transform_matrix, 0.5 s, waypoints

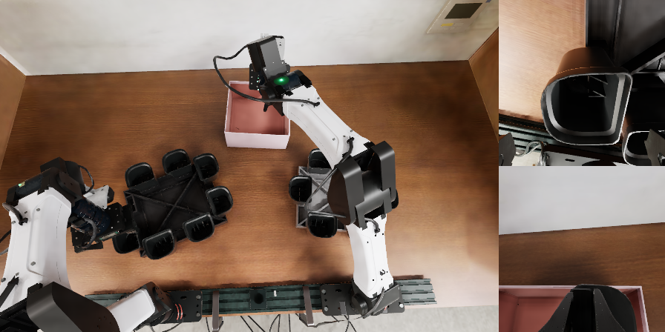R 593 -50 183, 76 -6 -65, -8 -100 0, 12. L 168 342 124, -16 -7 -98, 35 -94 1, 86. Camera 66 22 794, 37 -1 -93, -4 -100 -1
right matrix: 0.648 -0.081 0.758 0.593 -0.052 -0.997 -0.062 -0.050 0.760 0.001 -0.650 0.183; gripper: 0.012
left matrix: 0.924 0.346 -0.163 0.168 0.340 -0.938 -0.066 0.342 -0.176 0.006 -0.984 0.124; gripper: 0.086

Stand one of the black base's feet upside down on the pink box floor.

right matrix: 0.611 -0.071 0.788 0.582 -0.046 -0.997 -0.054 -0.058 0.790 -0.003 -0.613 0.178; gripper: 0.000
left matrix: 0.923 0.347 -0.165 0.163 0.340 -0.938 -0.070 0.339 -0.179 0.009 -0.984 0.084
